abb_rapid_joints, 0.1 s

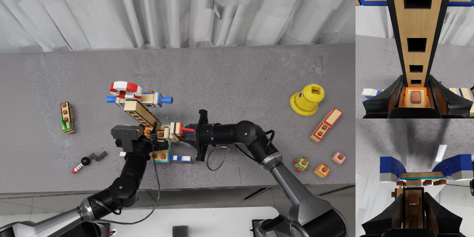R joints 26 81 -66 52 52 96, 276 -12 150, 18 77 -61, -98 11 -15, 31. L joints -61 69 -51 76 48 -103, 304 87 181, 91 -20 -35, -14 -97 18, 31. Camera -6 -8 888, 42 1 -91, -2 -100 -2
T_ROB_R: MoveAbsJ [26.4,81.3,-66.4,51.8,52.2,95.5], vmax, fine, tool0;
T_ROB_R: g_MoveTo 31.1;
T_ROB_L: MoveAbsJ [-60.9,69.1,-50.7,76.3,47.5,-103.4], vmax, fine, tool0;
T_ROB_L: g_MoveTo 31.3;

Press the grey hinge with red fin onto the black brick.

T_ROB_R: MoveAbsJ [21.0,81.1,-58.6,68.9,54.3,76.9], vmax, fine, tool0;
T_ROB_R: g_MoveTo 0.0;
T_ROB_L: MoveAbsJ [-60.8,69.2,-50.9,76.3,47.7,-103.4], vmax, fine, tool0;
T_ROB_L: g_MoveTo 0.0;
